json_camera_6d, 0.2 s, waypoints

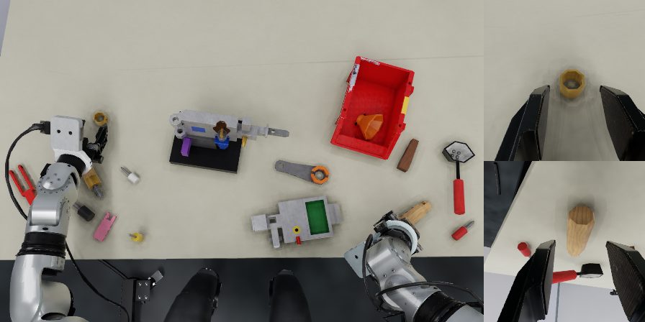R 286 122 770, 41 -4 91, -57 -79 22, 41. L -289 -68 830, 12 -70 70, 99 13 -4, 40. Camera 823, 0 -26 -97
{"right": {"position": [0.286, 0.122, 0.770], "rotation": [-0.710, 0.612, 0.349, -0.573, -0.790, 0.219], "gripper": 0.041}, "left": {"position": [-0.289, -0.068, 0.830], "rotation": [0.066, -0.697, -0.714, 0.991, 0.131, -0.036], "gripper": 0.040}}

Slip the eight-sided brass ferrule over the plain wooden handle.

{"right": {"position": [0.291, 0.122, 0.787], "rotation": [-0.713, 0.611, 0.345, -0.573, -0.791, 0.215], "gripper": 0.041}, "left": {"position": [-0.289, -0.068, 0.830], "rotation": [0.066, -0.697, -0.714, 0.991, 0.131, -0.036], "gripper": 0.041}}
